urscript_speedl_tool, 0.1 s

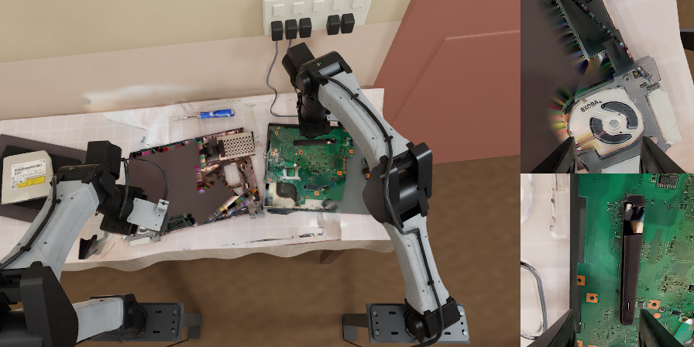R 102 815 429, 3 100 7, 5 7 -100, 40. L -302 833 208, 8 100 -2, -20 -1 -98, 40. Camera 889, -3 93 36, 100 3 0

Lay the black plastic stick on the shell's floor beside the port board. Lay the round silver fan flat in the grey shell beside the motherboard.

speedl(in_tool([0.003, -0.003, 0.020, 0.02, 0.00, 0.05]), a=5) # right
rq_move(167) # right
speedl(in_tool([0.000, 0.000, 0.000, 0.00, 0.00, 0.00]), a=5) # left
rq_move(152) # left
